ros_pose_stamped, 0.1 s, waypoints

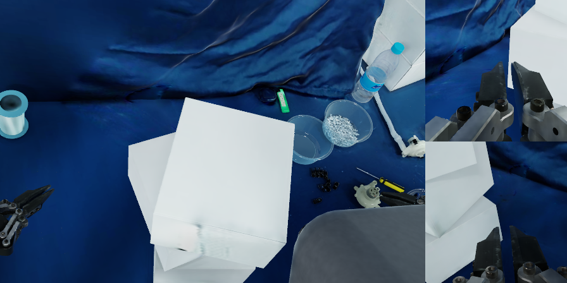R 275 -286 296, 55 75 -37, 79 -61 -5, 10. L 304 323 298, 69 -69 -22, -71 -71 0, 8. Camera 2 201 982, 49 -20 -85, -10 -98 18
right_pose: {position: {x: 0.2752, y: -0.2859, z: 0.2958}, orientation: {x: -0.748, y: -0.353, z: -0.495, w: 0.267}}
right_gripper: {position: 0.0099}
left_pose: {position: {x: 0.3035, y: 0.3231, z: 0.2981}, orientation: {x: 0.721, y: -0.299, z: 0.577, w: 0.240}}
left_gripper: {position: 0.0080}

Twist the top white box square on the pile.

right_pose: {position: {x: 0.2669, y: -0.2127, z: 0.3067}, orientation: {x: -0.683, y: -0.417, z: -0.498, w: 0.334}}
right_gripper: {position: 0.0000}
left_pose: {position: {x: 0.3057, y: 0.2688, z: 0.3104}, orientation: {x: 0.690, y: -0.353, z: 0.560, w: 0.291}}
left_gripper: {position: 0.0002}
